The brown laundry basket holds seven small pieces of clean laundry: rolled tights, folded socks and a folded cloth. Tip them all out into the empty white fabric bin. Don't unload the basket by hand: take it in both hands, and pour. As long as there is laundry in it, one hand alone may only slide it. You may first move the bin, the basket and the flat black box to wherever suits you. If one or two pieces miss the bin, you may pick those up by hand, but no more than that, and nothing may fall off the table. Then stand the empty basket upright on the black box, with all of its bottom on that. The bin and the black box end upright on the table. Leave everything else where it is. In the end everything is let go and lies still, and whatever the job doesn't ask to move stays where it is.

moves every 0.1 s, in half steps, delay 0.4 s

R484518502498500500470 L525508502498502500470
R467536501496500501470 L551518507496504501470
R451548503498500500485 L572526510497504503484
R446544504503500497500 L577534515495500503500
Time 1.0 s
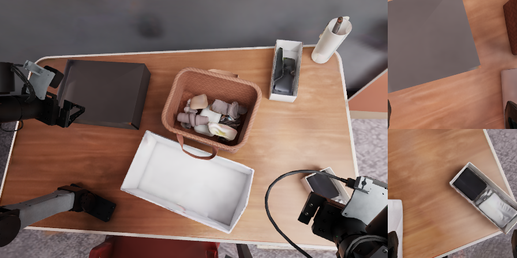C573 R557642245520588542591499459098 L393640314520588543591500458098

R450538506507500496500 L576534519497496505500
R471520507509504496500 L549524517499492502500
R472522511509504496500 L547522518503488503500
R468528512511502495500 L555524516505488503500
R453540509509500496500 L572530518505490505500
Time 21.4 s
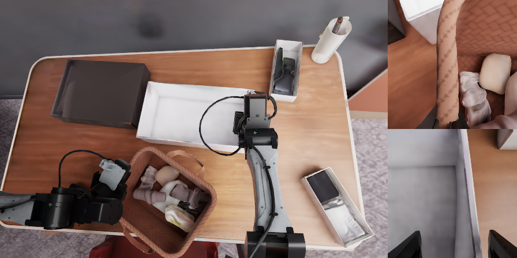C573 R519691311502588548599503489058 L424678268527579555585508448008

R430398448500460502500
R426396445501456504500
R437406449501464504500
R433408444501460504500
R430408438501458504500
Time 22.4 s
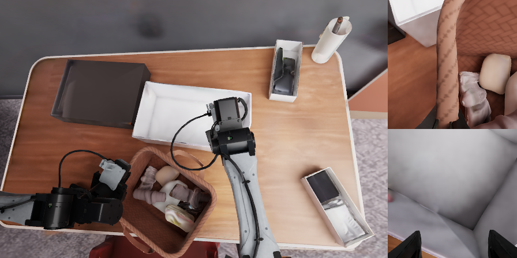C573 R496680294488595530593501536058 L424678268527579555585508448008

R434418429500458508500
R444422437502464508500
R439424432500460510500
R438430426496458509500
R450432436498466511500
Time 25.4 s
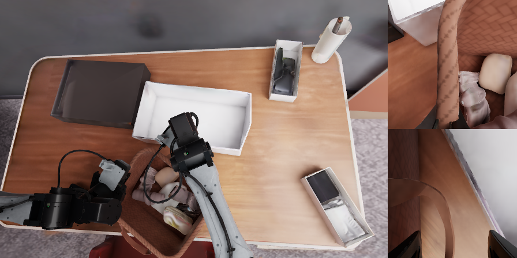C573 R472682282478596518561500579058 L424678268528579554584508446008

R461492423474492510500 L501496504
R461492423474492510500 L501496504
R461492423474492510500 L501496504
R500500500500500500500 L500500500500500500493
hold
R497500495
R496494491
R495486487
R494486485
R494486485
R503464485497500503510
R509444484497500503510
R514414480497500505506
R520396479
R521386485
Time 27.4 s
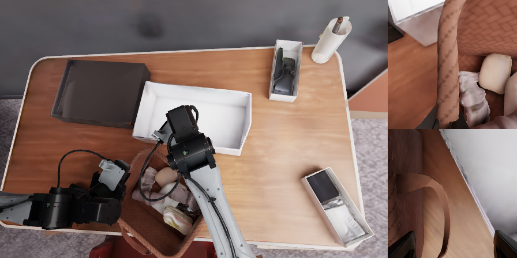C573 R474662282476595521561498579068 L424678268528579554584507446008

R475508436481500508500
R478496448488502509500
R486476466500502510500
R489472478507502511500
R494478485507502511500
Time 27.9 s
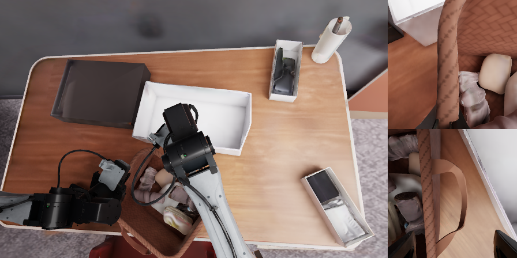C573 R472662272476597506560510580068 L424678268528579554584507446008

R493484489506502509500
R490488492506502509500
R490488492508502508500
R490486492509502510500
R490480494511502510500
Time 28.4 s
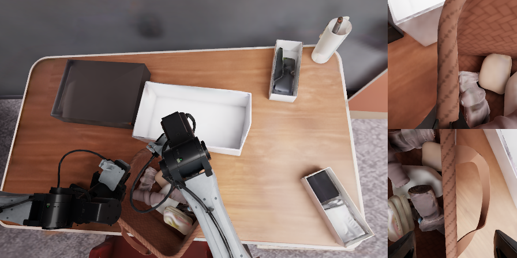C573 R471665268475597502560514579068 L424678268528579554584507446008

R491472498511502510500
R493468497511502510500
R493468497510502508500
R495468495508502508500
R495468495508502508500
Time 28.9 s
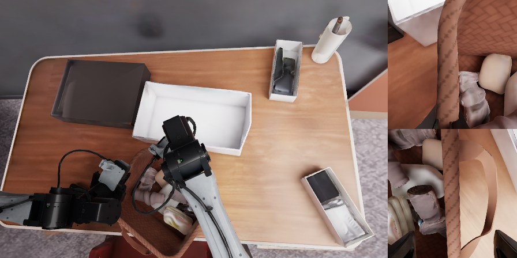C573 R471668267475597501560515579068 L424678268528579554584507446008

R497472495508500506500
R497482497505500505500
R498494499
R498504500
R499506502
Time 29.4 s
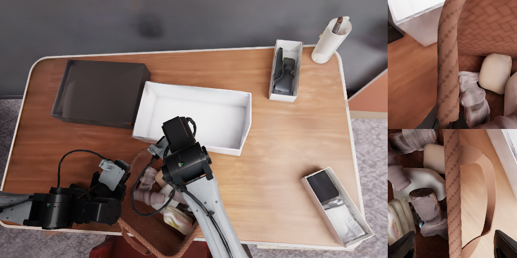C573 R470664267472596505560514579068 L424678268528579554584507446008

R500506502
R500504502
R500504502
R500504502
R500504502
R500504502
R500504502
R495522503
R489542507499498496500
R484558510
R482554512
R486548518
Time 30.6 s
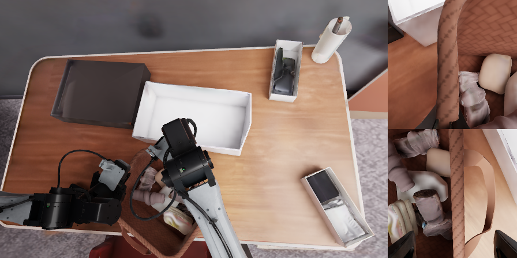C573 R470664267471595506560514579068 L424678268528579554584507446008

R490544519503500497500
R494530518
R495528514
R496526511
R497528507
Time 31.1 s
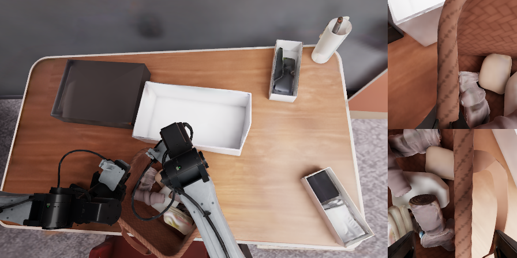C573 R467674267471596504558514580068 L424678268528579554584507446008

R497528507
R498528509
R498528509501502494500
R500524508501502494500
R502520508
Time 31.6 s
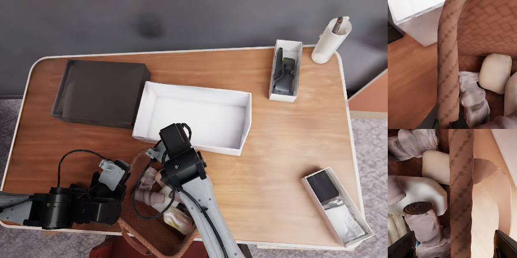C573 R465677268471595504558514580068 L424678268528579554584507446008

R505516505
R505514505
R507514503
R505512503
R505510503
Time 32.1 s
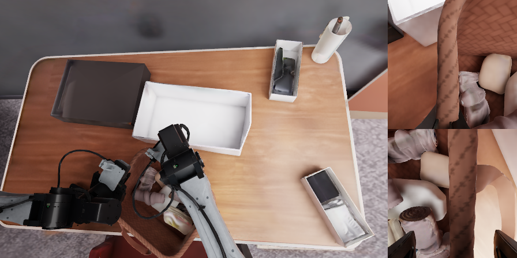C573 R464679268471596505558513580068 L424678268528579554584507446008

R502508501
hold
hold
hold
hold
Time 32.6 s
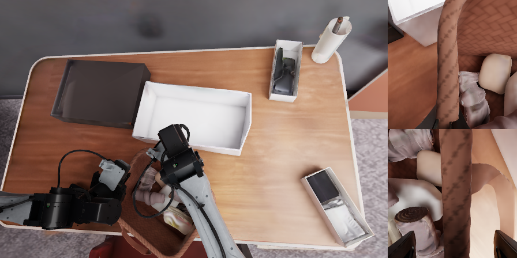C573 R465681269473596505559512580068 L424678268528579554584507446008

R500498500500500500460
R500498500500500500460
R500498500500500502460
R500498500500500502471
R500498500500500500481
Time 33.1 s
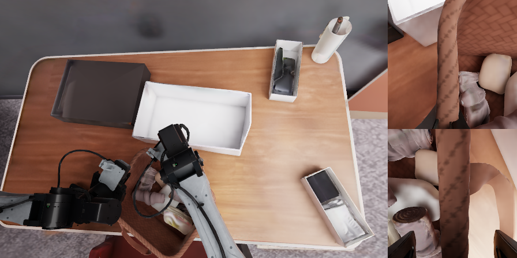C573 R465681269473596505559512580050 L424678268528579554584507446008

R499498496499498502492
R499498496499500502492
R499498496499500502492
hold
hold
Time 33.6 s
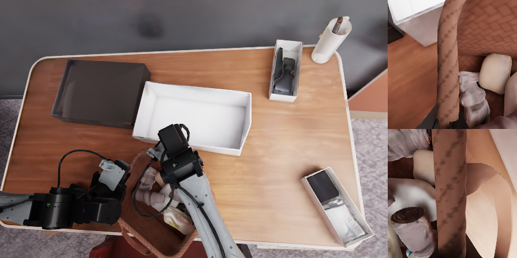C573 R465681269474596506559511580009 L424678268528579554584507446008

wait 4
R499472486503504505492 L499470496503506503493
R498448476506510507492 L499440494506510507493
R498412464511518512492 L498398492511520512493
R496376458516526515492 L497360497517526512493
R494352456523534517492 L497340505523532511493
R493344463527538518492 L497332515527536510493
R492346475531540517492 L502332526531538509493
R493348487533540517492 L504334534533540509493
R491352498537542516492 L509336545537542508493
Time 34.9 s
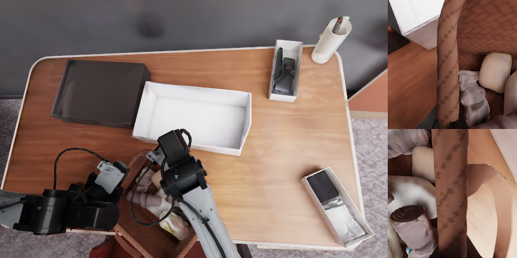C573 R466670263470595511566512574009 L425664266526580554577516439008

R491356506539542516492 L510338553539544507493
R490360519541542515492 L512338559543544506493
R489360525542540515492 L514338560544544504493
R488366538545536516492 L513340565544540504493
R483372549547532516492 L510344568546536506493
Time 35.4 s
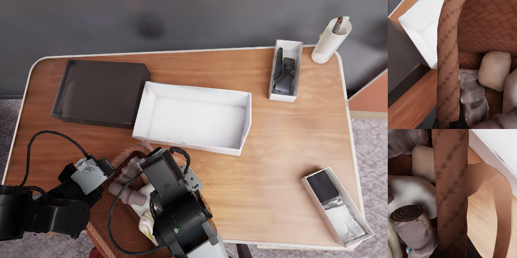C573 R465647260470590532581506559009 L427637270532575558560531426008

R481380568551528515492 L508348576548532505493
R482382580553524514492 L507350583550530505493
R487398587550520513492 L511368584549526501493
R492408590549516509492 L515382581549524497493
R498416589547512508492 L520392576546522495493
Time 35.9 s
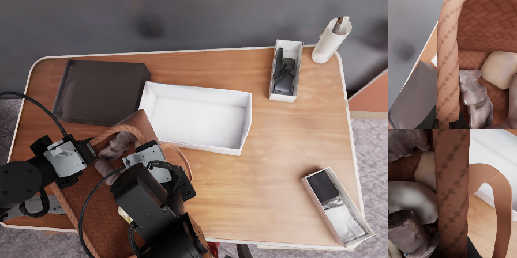C573 R464626267475577559592501538009 L430610284541565564538552423008

R507418593547510508492 L526394578547522491493
R515418599548510505492 L533394581549524489493
R518418603548508503492 L534396583548524485493
R520420604548508501492 L536400584548522485493
R525420605547508499492 L538400582549522482493
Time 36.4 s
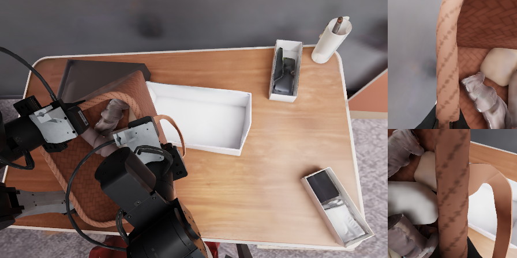C573 R464620281479567571596500529009 L432601299543559568528563428008

R526420603547508497492 L539400579549522480493
R528420602547508497492 L541402579549522480493
R532424601547508497492 L545404580549524480493
R534424601546508495492 L549406579548524478493
R533424599546508495492 L551406576548524478493
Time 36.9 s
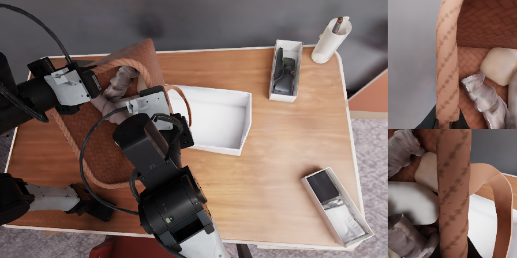C573 R468620298483559579597497523009 L438599317547553570523570432008

R532424595546506495492 L546402567548522478493
R530422583546506495492 L542400556549520480493
R525416570544504496492 L535394543549518480493
R514408550544502496492 L521386520547516481493
R508404543544500496492 L515382511547514481493
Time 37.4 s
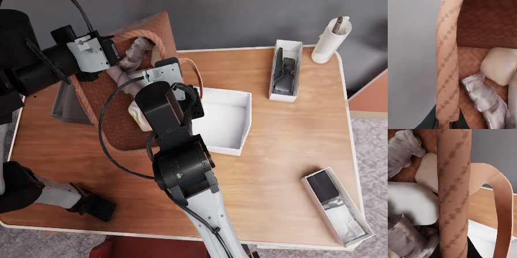C573 R475623316490553584598494516009 L445601334553547570520574435008

R507404539542500496492 L512382507547514481493
R507408539542500496492 L514384509545514481493
R507414539538502497492 L517390510543516484493
R508416535538502497492 L518392508543516484493
R506414534538502497492 L513390503543514484493
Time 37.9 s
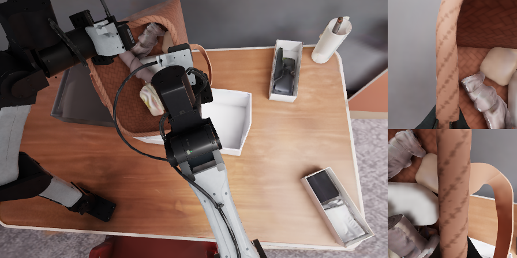C573 R480624324493549587599491513009 L450602343556543571519576438008

R505412532538500497492 L513388501543514484493
R505412532538500497492 L513388501543514484493
R504412528536500498492 L512388499543514484493
R501410522536500498492 L509388494541512484493
R498408519536498498492 L503384487541512484493
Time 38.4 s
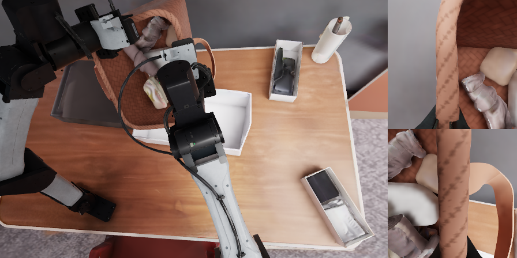C573 R482625328494547588599491512009 L452603347558541570519577439008

R495406515536498498492 L503382485541512484493
R495406515536498498492 L503382485541512484493
R495406515536498498492 L503382485541512484493
R497412513534498498492 L503390485540512485493
R494430512527500500492 L505410486534510486493
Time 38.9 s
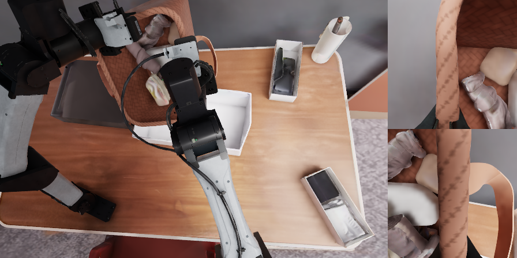C573 R483626329495547588599490511009 L453604348558541570518577439008

R494454508519498504492 L505434486524510490493
R490466502514498505492 L501448487519508494493
R488482501508496506492 L501464487513506495493
R489492498503496505492 L503476487507504496493
R491498496499498506492 L504486489
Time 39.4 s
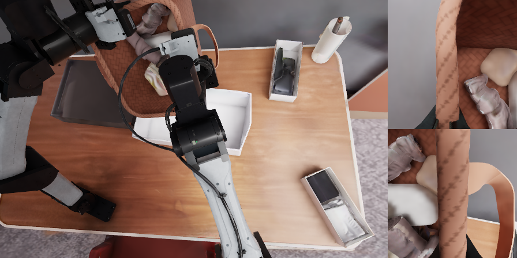C573 R484617332497535593598485509009 L453594348562529573521583449008

R493504496497498505492 L504494491
R495508495495498505492 L503498495
R497508495 L503498495
R497508495 L505500495
R497508495 L505500497
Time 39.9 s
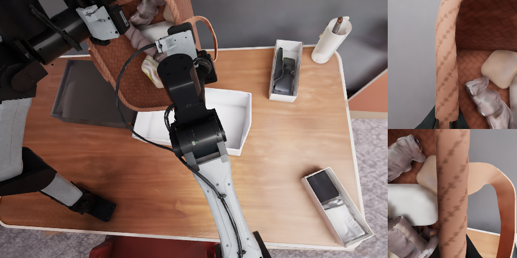C573 R483614333496531595599486509009 L452590348563524574521586454008

R499506494 L505500497
R499508496 L503500497
R499506496 L503500497
R499504496 L503498497
R501502498 L503498497
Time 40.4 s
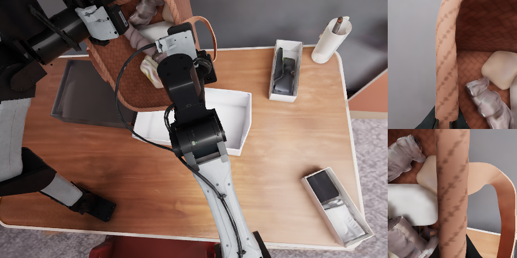C573 R482614333495531595599487510009 L452590348563524574520587454008

L504498499
L504496499
L504496499
L504496499
L502496500
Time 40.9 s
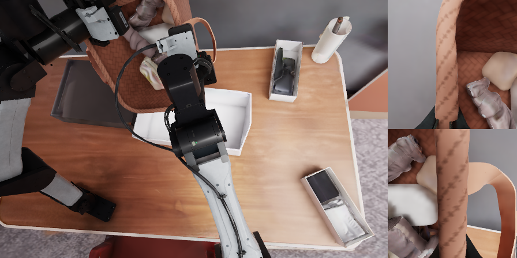C573 R482614332494532595599488510009 L452590347563525573520586454008

L502496500
L502496500
L502494500
L500494500
L500494500
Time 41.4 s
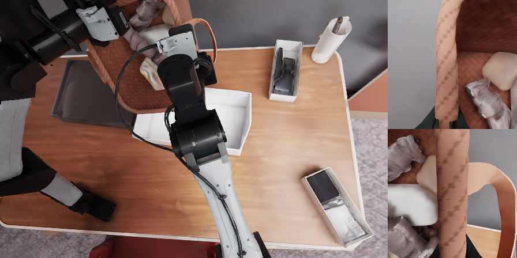C573 R482614332495533594599488510009 L453590347563525573520586453008

L500494502
R513508528508502498492 L516500525507502496493
R528516551514506499492 L533504546512506497493
R527518553512506499492 L534506548512506497493
R539534561516508500492 L548518557516508500493
R545546570521508501492 L557524559523508503493
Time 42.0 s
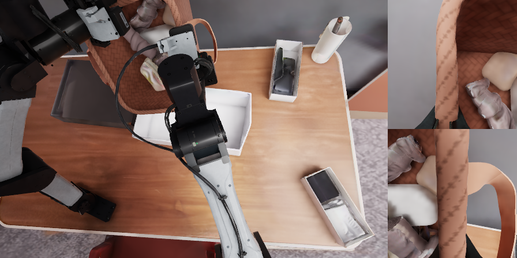C573 R483614332495533594599488510009 L453590347564525573521586453008

R543548568523508503492 L554526557524506505493
R549550552526508504492 L562526537528506506493
R554548537532508505492 L567520515534508506493
R553546514536508506492 L565516489541506509493
R545534500543506508492 L558500466547504509493
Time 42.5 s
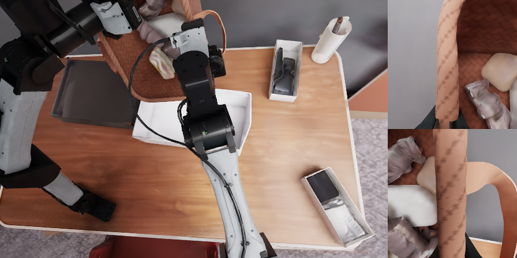C573 R490619341497523597599488506009 L460593355566518573520589460008

R533512482549504509492 L546478440554502510493
R528494471556504510492 L540458423558502509493
R528486461556504510492 L539454411560504509493
R528490454556504510492 L540460407558504509493
R526496455553506508492 L536472409556506510493
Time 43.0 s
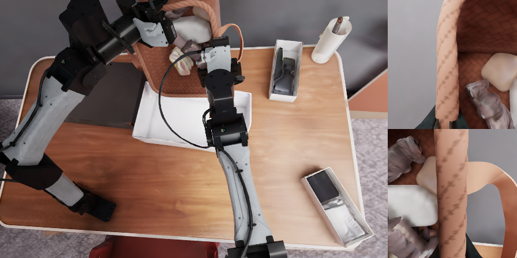C573 R501637343501509600600494500009 L474608354568513572512595472008

R524502455551506509492 L535480412554506510493
R516494463550506505492 L523478421553506506493
R508488471550506503492 L512476429552506504493
R493476479547506499492 L496472437549506501493
R485468479544504496492 L482468441547506499493
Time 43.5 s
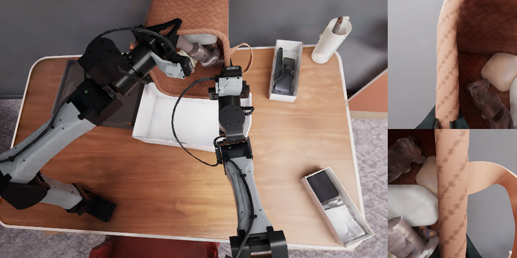C573 R505640336502485599600498497009 L479608341569498573508600495008

R476458475541504492492 L469462439544504496493
R471450472539502491492 L465458436544504494493
R468444470538502487492 L461456437543502490493
R467444473536500486492 L459456438541500490493
R465450475531498484492 L460464442537498489493
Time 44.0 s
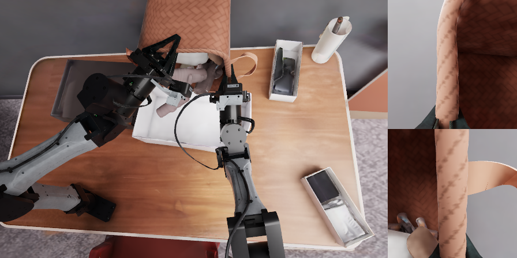C573 R504635333502460592600494495009 L477604329569477568513597521008

R464460478527496485492 L461472447533496490493
R463466482523496484492 L462480453530494489493
R464470486519494485492 L464484459528492489493
R465476492515494486492 L469488466522490491493
R469484497511492487492 L476490475519490494493
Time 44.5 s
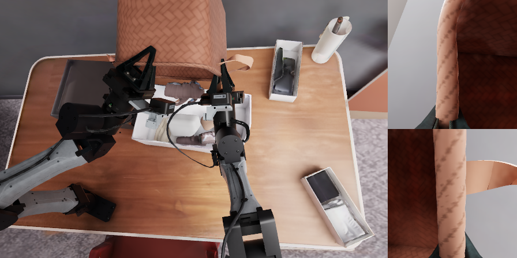C573 R498618326495437578598483492009 L466593315565451558526586544008

R477506507501494494492 L488500491510490500493
R484526518491494498492 L499512506503492505493
R489542525486494501492 L508520519498492509493
R490548529482494504492 L511524522496492511493
R482552529472496504492 L501522531486492511493
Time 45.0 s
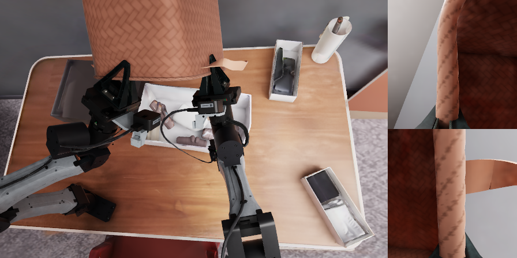C573 R493605320485425564595472489009 L459586305557434549536573558008

R471558527462496505492 L493522539476494512493
R460562524448498506492 L478522546462496513493
R451564520437500504492 L469524552449496512493
R447564519431500502492 L464526556443498509493
R447568519426500501492 L466532557439498510493
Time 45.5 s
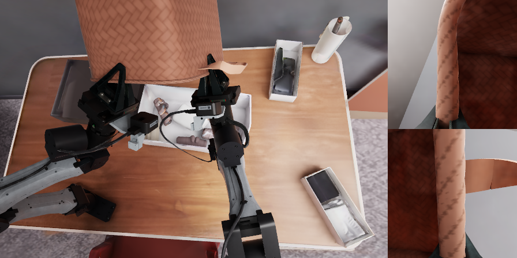C573 R491605319485426566596472490009 L457586305557435550536574556008

R447574521425498503492 L467538561437496511493
R447578519425498503492 L469542561435496513493
R440584516425496505492 L460548559434492515493
R432584516426492507492 L455552556434490515493
R419586515429488511492 L445554548437486519493
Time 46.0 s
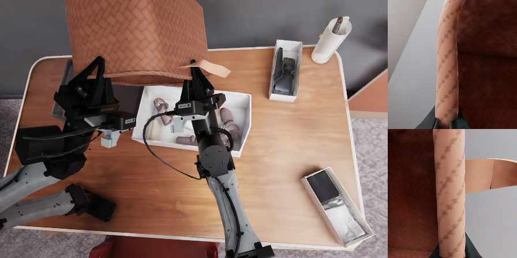C573 R482605317484445582595469497009 L447584309556447564538585537008

R412590510429486512492 L440556541438484523493
R434584507443490511492 L459552534452488522493
R435586503448490514492 L459554528456488525493
R428592500450490516492 L459558526457488526493
R432584499455492517492 L460552524463488527493
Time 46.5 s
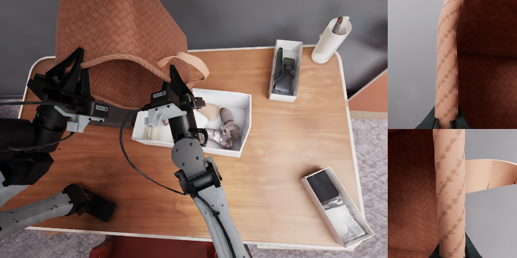C573 R469610317481473595596474512009 L436586314554473580533594510008

R421582498457490518492 L453550517464488529493
R414588500455488519492 L447556519462486529493
R418588501457490518492 L451556520464488529493
R413590498455488519492 L447560521462486529493
R415590495455488517492 L445564521459486528493
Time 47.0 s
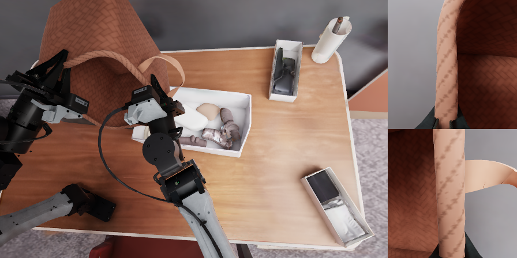C573 R456617315475492597596487524009 L425589316549495587524597491008

R423584497458488514492 L451560520463488525493
R430582500457488510492 L454562523462488521493
R438580500459488508492 L456562525463486519493
R445574503460488505492 L460558524465486516493
R451570501464490504492 L466556522469488516493
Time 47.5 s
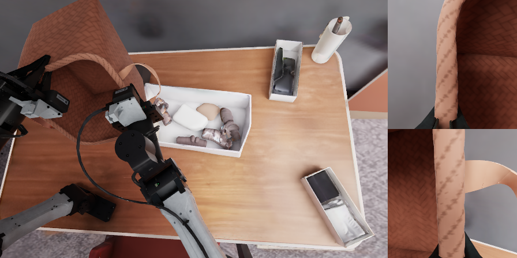C573 R441623314467506594594501533009 L413593316541515590516596477008

R463564500470494503492 L476550520475492514493
R469560501474496502492 L480546519476492512493
R474554504476496502492 L482542519478494509493
R475550506478496501492 L480540521478492509493
R473550506478496501492 L482540519478492509493
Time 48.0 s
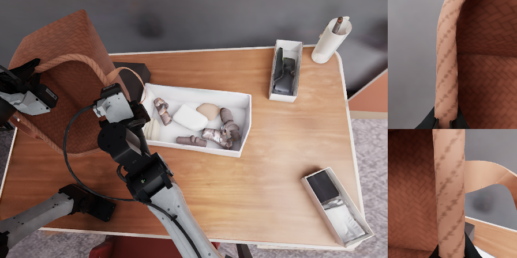C573 R433627314460517590592507540009 L406597318534527590516593467008

R473550506478494501492 L482540519478492509493
R475548506477494499492 L480540519477492507493
R479548505482498500492 L484538518481494506493
R484548504484500500492 L491536516483496508493
R489546505486500501492 L495534515483498508493
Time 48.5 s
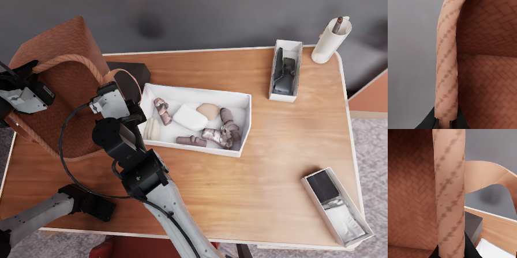C573 R430629314456523587590510543009 L403598319530532590517591462008

R489544505486502501492 L496534517485498508493
R489544505486502501492 L496532517485498508493
R489542505488502501492 L495532515485498508493
R491538504490502500492 L499526513487498507493
R493528504493502497492 L498518509493498506493
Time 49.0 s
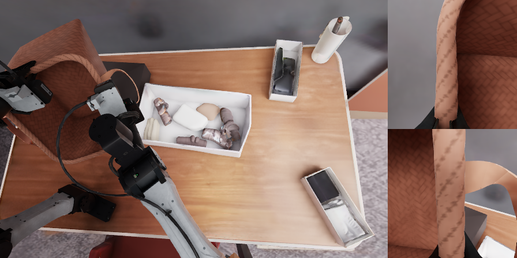C573 R429630314455525586589511544009 L401599319529534589517590460008

R497516503 L497508503
R499510502 L496502499
R498508500 L496500499
R500508500
R500506500
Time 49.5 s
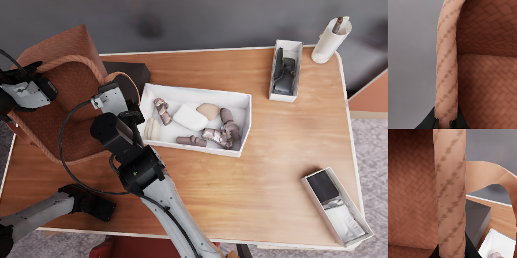C573 R428634314455529584589516543009 L401603321528540587514588455008

R500506502
R502504501
hold
hold
hold
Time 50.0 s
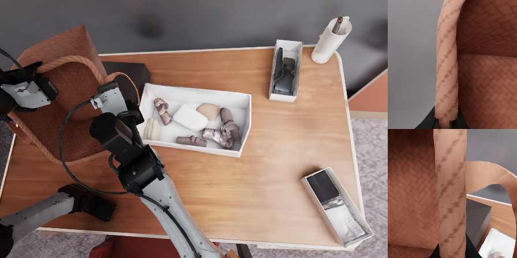C573 R428634314455530584589516542009 L401603321527541587514588454008

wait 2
R502504500
hold
R502504500
R504502499500500498533
R503502497500500498533
R514494482498500500524
R540478478501506506500 L496506499
R553468455500506508500 L496504499
R565434436505508511500 L496504499
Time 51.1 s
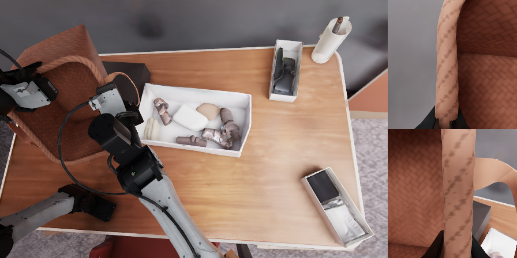C573 R425636312454531583588512545040 L402603321528540587515588455008

R575404427508510515500 L492500502
R583406452509512514500 L480504511498490500493
R585418478509514514500 L469510517495486497493
R600436497507518511500 L449518528490476492493
R616456506503520505500 L437526537487470487493
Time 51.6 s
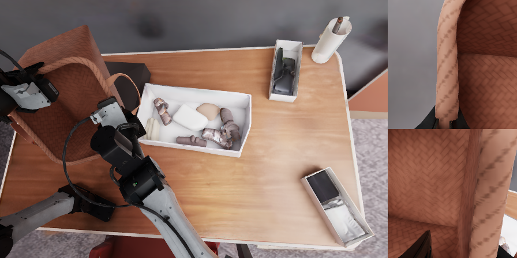C573 R429640303453538580588510547041 L402603320530540587515588454008

R634460512503524503500 L433536546481468480493
R642452508505526505500 L431542549478468474493
R636444503508524506500 L437548548476468469493
R633444500508524506500 L443546544477470464493
R631448498508524506500 L449546538476472460493
